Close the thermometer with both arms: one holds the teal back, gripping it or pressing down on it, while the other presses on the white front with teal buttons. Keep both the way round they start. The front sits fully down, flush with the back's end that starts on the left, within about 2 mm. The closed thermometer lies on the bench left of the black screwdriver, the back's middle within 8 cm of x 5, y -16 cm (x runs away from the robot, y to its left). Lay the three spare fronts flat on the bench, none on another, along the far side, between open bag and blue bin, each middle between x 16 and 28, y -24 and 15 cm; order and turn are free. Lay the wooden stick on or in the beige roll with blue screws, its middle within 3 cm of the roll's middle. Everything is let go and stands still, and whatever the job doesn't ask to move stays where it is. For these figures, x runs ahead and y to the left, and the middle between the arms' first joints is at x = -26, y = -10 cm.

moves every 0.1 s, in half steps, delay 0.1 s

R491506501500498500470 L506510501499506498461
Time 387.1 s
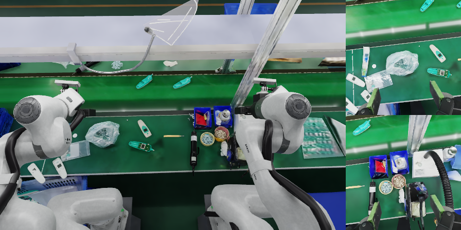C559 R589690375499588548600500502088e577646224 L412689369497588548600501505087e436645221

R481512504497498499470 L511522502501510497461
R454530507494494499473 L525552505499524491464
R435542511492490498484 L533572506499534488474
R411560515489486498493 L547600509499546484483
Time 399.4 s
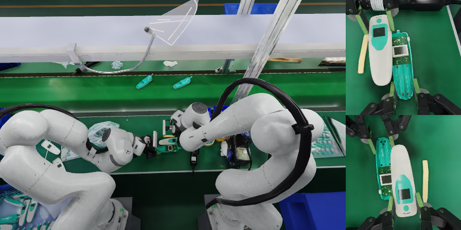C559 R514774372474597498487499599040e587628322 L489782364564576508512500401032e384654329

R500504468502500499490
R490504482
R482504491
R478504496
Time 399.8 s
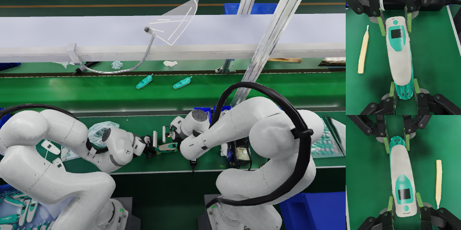C559 R512775367475597499487498599040e584627320 L489782364564576508512500401032e384654329

R484504499
R489504498
R492502498
R491506501
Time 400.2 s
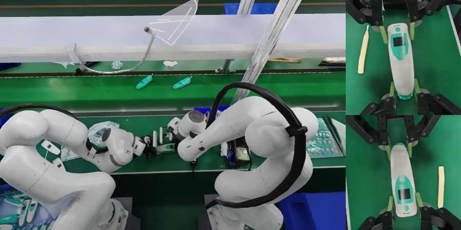C559 R509776366475597499487498599040e582627321 L489782364564576508512500401032e384654329

R494510502
R492510498
R494504499
hold
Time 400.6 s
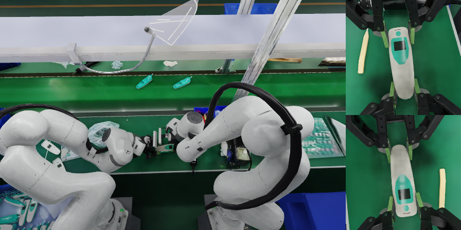C559 R509777366475597499487498599040e580627322 L489782364564576508512500401032e384654329

hold
hold
R497500499500500500514
R498500501500500500513
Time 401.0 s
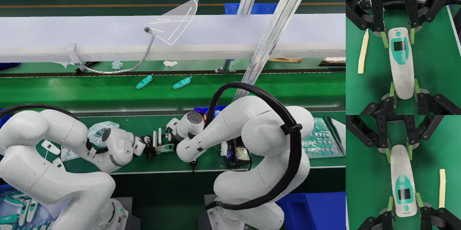C559 R509777366475597499487498599040e580627322 L489782364564576508512500401032e384654329

R498500501500500500513
R500500500500500500506
R499490498
R499482498
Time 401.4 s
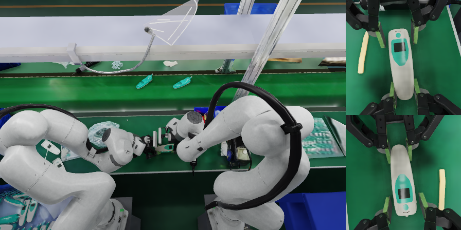C559 R508777366475597499487498599052e581627322 L489782364564576508512500401032e384654329

R502474499
R504474499
R503484498
R503496498
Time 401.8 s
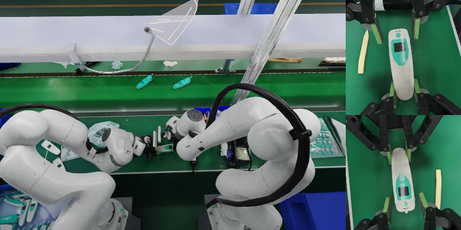C559 R508772367475597499487498599052e583626319 L489782364564576508512500401032e384654329

hold
hold
hold
hold
R494500499499500506460
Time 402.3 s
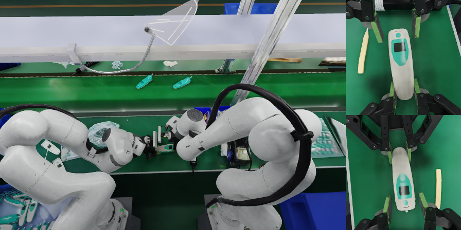C559 R508772366474597499487498599051e585626319 L489782364564576508512500401032e384654329

R487500499498500511460
R476500497496500519460
R471500496494500523469
R468500496494500523479
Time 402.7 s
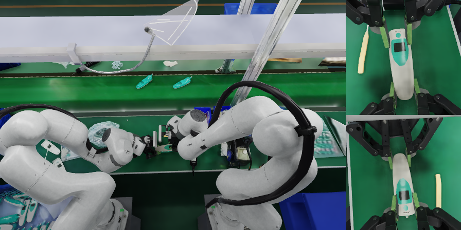C559 R504772366464593497488499599020e590629323 L489782364564576508512500401032e384654329

R471500496494500523489
R482500498497500514500
R484506499498498511500
R486510500500498507500
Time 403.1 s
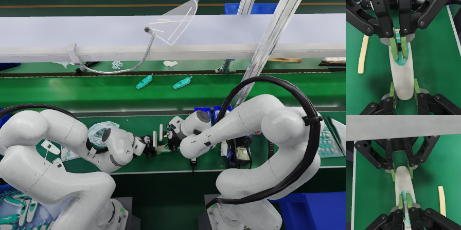C559 R500772365454589495488500599008e597635330 L489782364564576508512500401032e384654329

R482510498498500508500
R493512500
R498512501
R498510501
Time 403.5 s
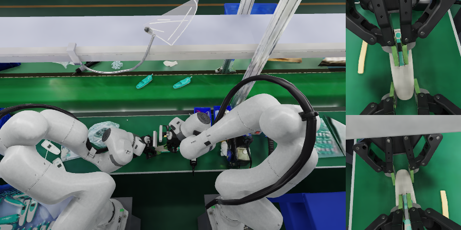C559 R498775365451587494488500599008e597638334 L489782364564576508512500401032e384654329

R498510501
R497512499
R497510499
R497508499
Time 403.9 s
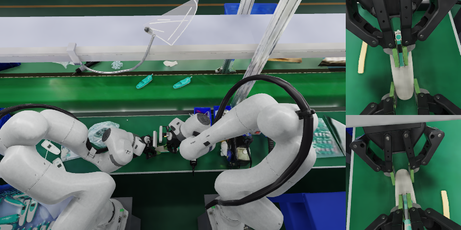C559 R498776365451587495488499599008e596638335 L489782364564576508512500401032e384654329

R498506501
R500506500
R500506500
R500506500
R500506500
R500506500
R500506500
R500506500
R500506500
R500506500
R500506500
R500496500498498501525 L502498499500500500520
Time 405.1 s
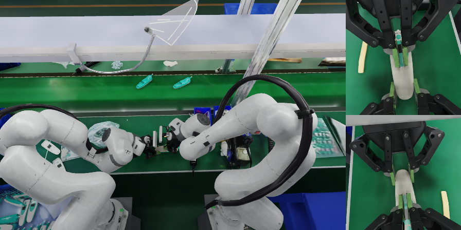C559 R498776365451587495488499599010e597638334 L489783364564576508512500401032e384654329

R500486500498498501525 L502498499500500500520
R504460509497500499522 L500498500500500500520
R506438520500500500513 L492502506499498503513
R523452547501504477500 L488494504501498502505
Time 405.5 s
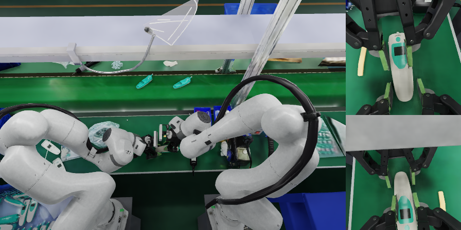C559 R499769367451587494488499599033e595635330 L490782364564576508512500401052e384653328

R531478566502508457500 L490482500
R524502576503510444500 L477456499
R516514569503510452500 L463436499
R519520545502506472500 L469454497
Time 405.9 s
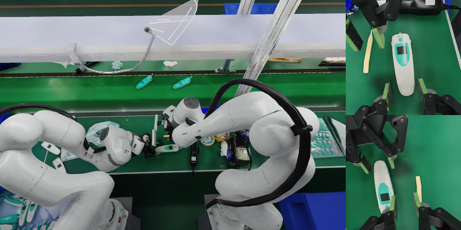C559 R505768382483599499495500600033e581628323 L485774365564577508513501401052e383647318

R515532529500504478500 L447460508495488506500
R515540526501506473500 L418460525493472515500
R507534524502506474500 L379448533492464523500
R501522516501504484500 L374452522489464522500
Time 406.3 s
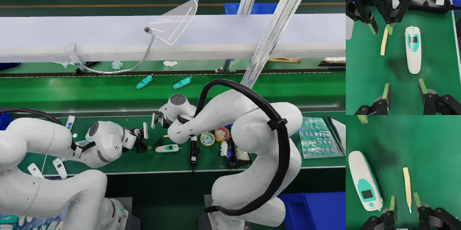C559 R507774386499600500498500600033e573630327 L466765370553583516532498405052e387635297

R507510507 L384448529489464520500
R505506504 L381450529489462520500
L373456520489462522500
L370460510489462522500
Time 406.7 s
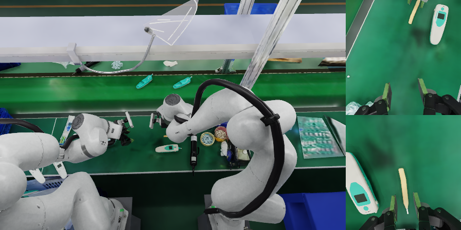C559 R507775387500600500499500600033e572631329 L445757375538590522555498416052e398626277

L375468492488458518500
L378474482487454514500
L387484464487450506500
L390490454485448503500
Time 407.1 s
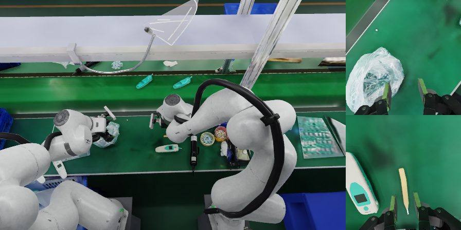C559 R507775387500600500499500600033e572631329 L416751371520595523583496444052e411624261

L399498441485448503500
L402504436485446503500
L405508430487446502500
L405512430487446502500
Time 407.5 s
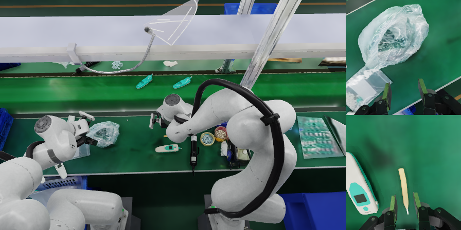C559 R507775387500600500499500600033e572631329 L398752359512597519597492477052e418624255

L406520434485446503500
L405530440485448503500
L403546448485448503500
L402552454485446503500
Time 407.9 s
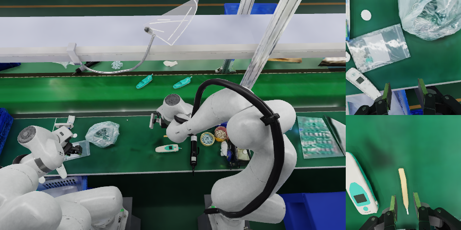C559 R508775387500600500499500600033e572631329 L378758346505599513598493517052e423622261

L407560460485448503500
L411562467487448502500
L426556474490456502500
L439546479491466501500
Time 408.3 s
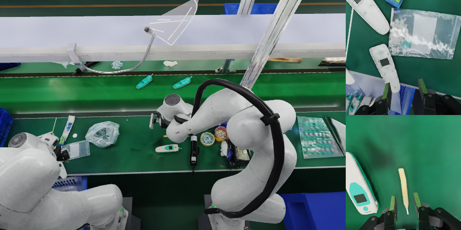C559 R508775387500600500499500600033e572631329 L360772337500600502584498555052e417620283

L462528490496478501500
L474518494497486499500
L490506500498494501500
L494500499
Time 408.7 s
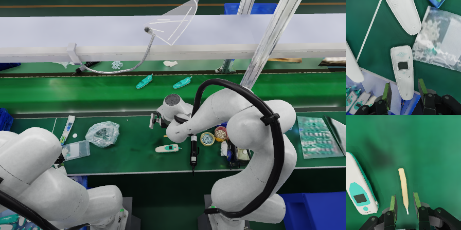C559 R508775387500600500499500600033e572631329 L355775336500600500579500562052e414621292

hold
hold
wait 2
R501508502 L501508502
R503516501 L504516502
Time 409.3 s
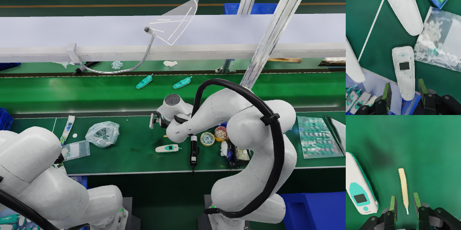C559 R508775387500600500499500600033e572632330 L355775336500600500579500562052e414621294

R503526501 L504526502
R501526502 L501528504
R499522503 L501524504
R499516503 L499518503
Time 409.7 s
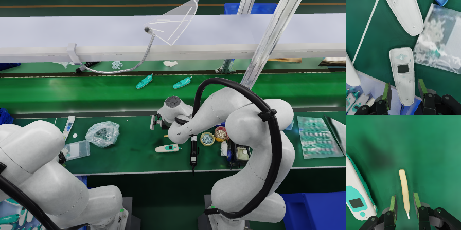C559 R508780387500600499499501600033e572634333 L356780336500600500579500562052e413623300

R498514501 L498514501
R498514501 L497514499
R499514503 L498516501
R501514502 L498518501
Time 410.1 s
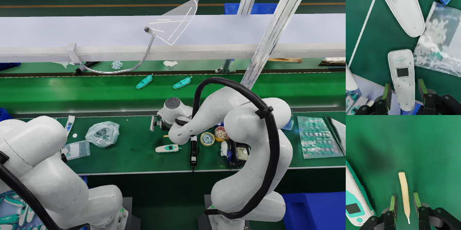C559 R508783387501600499499501600033e571635335 L356783336500600500579500562052e412624304

R501508502 L498510501
L498504501
hold
hold
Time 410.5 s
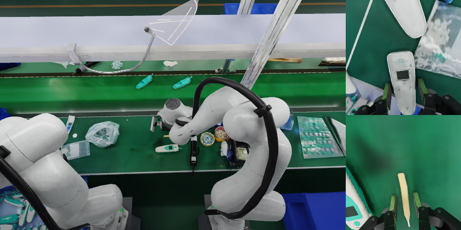C559 R508784387500600500499500600033e571636336 L356784337500600500579500562052e412625306

hold
hold
hold
R500500500500500500467 L500500500502500499460
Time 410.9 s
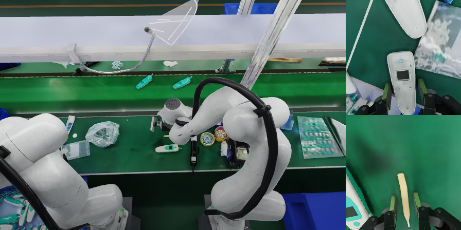C559 R508784387500600500499500600032e571636336 L356784337500600500579500562050e412625306

R499500498500500500467 L500500500502500499460
R499500498500500500470 L500500500500500500460
R501502497500500500480 L501500502500500500460
R502502499500500500488 L500500500500500500461
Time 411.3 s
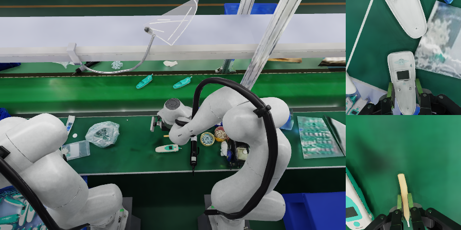C559 R508784387500600500499500600012e571636336 L356784337500600500579500562039e412625306

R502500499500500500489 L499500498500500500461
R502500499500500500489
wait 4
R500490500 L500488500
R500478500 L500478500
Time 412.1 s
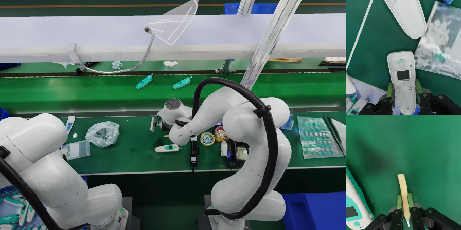C559 R508784387500600500499500600012e571634334 L356783337500600500579500562039e412624303

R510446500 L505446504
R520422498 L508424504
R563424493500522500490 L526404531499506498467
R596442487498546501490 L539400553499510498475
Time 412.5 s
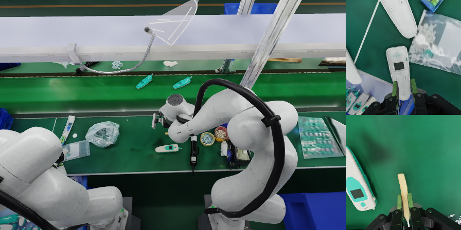C559 R517770386501600500511500599012e571627321 L359767341501600501581499559013e416620286

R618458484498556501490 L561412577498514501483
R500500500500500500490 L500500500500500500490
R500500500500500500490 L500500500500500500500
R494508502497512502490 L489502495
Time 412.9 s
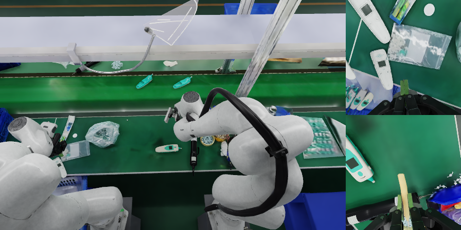C559 R522769384500600499524501597012e570622310 L361763343501600500582499557000e419620275

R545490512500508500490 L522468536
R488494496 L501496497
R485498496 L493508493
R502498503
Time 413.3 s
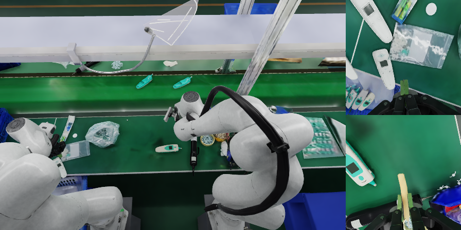C559 R528768385500600499528501596012e571623312 L364759347501600501583499556000e419620275

hold
R494498499
hold
hold
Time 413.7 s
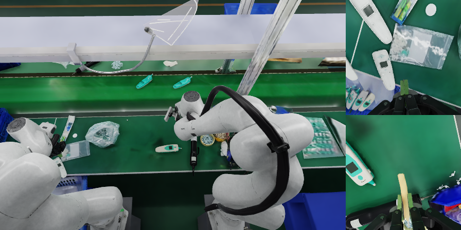C559 R527768385500600499528501596012e571623312 L363759348500600501583499556000e419620275

hold
R510496500502504499490 L494506492500498500540
R520490498502510499490 L490512485500498500540
R551484494503524501490 L479532473500496500540
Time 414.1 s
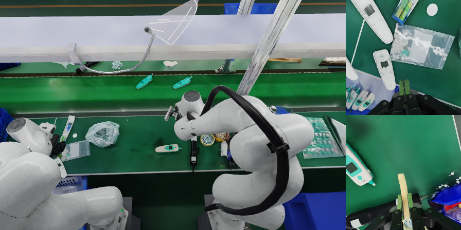C559 R529767386501600499531500595012e569622308 L362760346500600501582499557011e418620278

R571480487503534501490 L471548464500494500540
R600492487503544501490 L468560461500492500532
R610504487500552500490 L472560466500492500523
R604536491500546500490 L482544481500494500515
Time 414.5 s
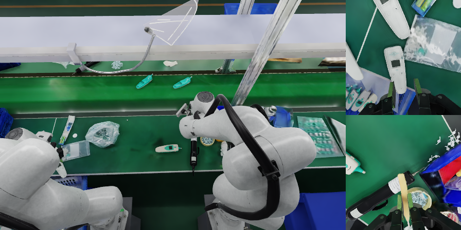C559 R551766383500600500563500577012e568621302 L356772338500600500579500562049e415620287

R584558495501536502490 L488528489500498500506
R539566497501518502490 L497508499
R516556501
R499532506
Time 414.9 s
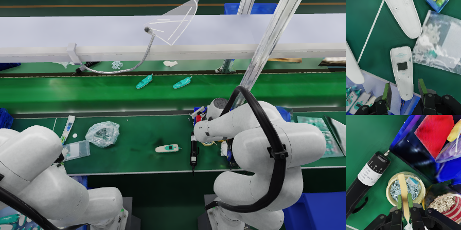C559 R559776382499600500572501569012e574622309 L355775337500600500578500562052e414621294

R499518503
R501506502
hold
hold
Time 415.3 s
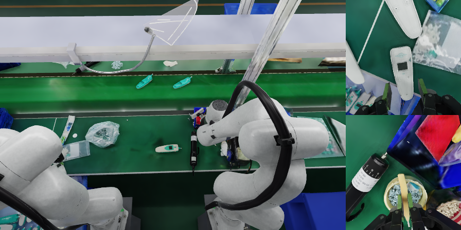C559 R559778382500600500572500569012e579623313 L355775337500600500578500562052e414621293

hold
hold
hold
hold
hold
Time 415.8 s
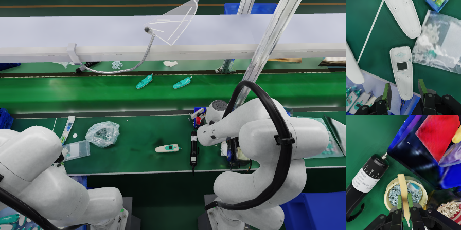C559 R559778382500600500572500569012e579623313 L355775337500600500578500562052e414621294

L500508500
L500518500
L497528499
L498528501
L498522504501498502500
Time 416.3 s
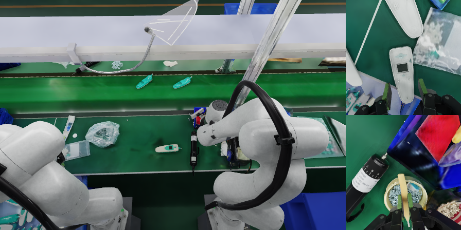C559 R559778382500600500572500569012e579623313 L355779337500600500578500562052e414623300

L497516502
L497516499
L500516500
L498516501
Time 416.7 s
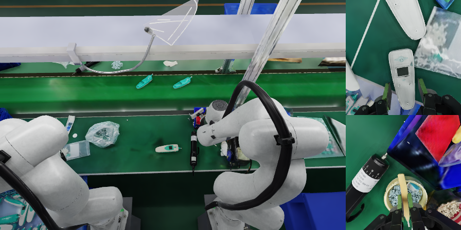C559 R559778382500600500572500569012e579623313 L355782337500600501578500563052e413624305

L497516499
L497510499
L499506503
hold
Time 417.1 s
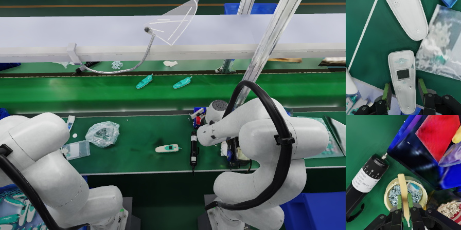C559 R559778382500600500572500569011e579623313 L355783337500600501578500562052e412625307

hold
hold
hold
L498502501498500501460
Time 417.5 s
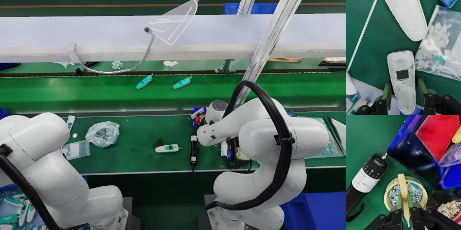C559 R559778382500600500572500569011e579623313 L355784337500600501578500563052e412625307

L498500501498500501460
L500500500500500500460
L499500498500500500460
L499500498500500500461
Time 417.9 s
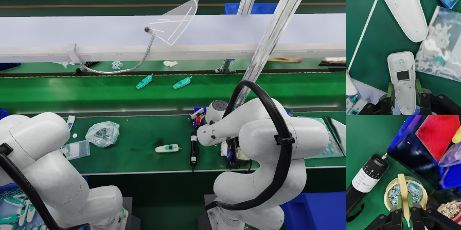C559 R559778382500600500572500569011e579623313 L355784337499600500578500563039e412625308

L501500502499500498461
hold
hold
hold
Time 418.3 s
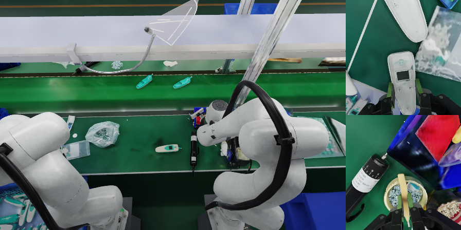C559 R559778382500600500572500569011e579623313 L355784338500600500578500563039e412625307

hold
L500488500
L500476500
L505444504
L509422506
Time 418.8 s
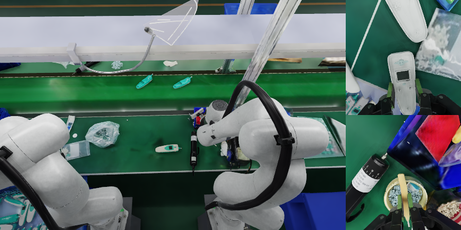C559 R559778382500600500572500569011e579623313 L354779338499600500578501562039e414623299

L530404533502506499490
L545400554500510500490
L567412575498514501490
L574422575497514499490
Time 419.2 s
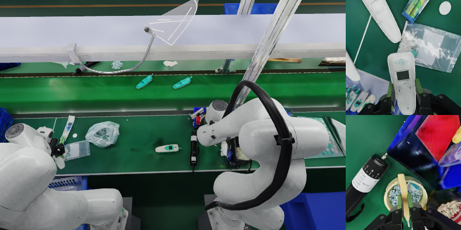C559 R559778382500600500572500569011e579623313 L363760348499600501582500557039e417620276

L593446572499514498490
L607462567500516500490
L620484561500516500490
L622496557500514500490
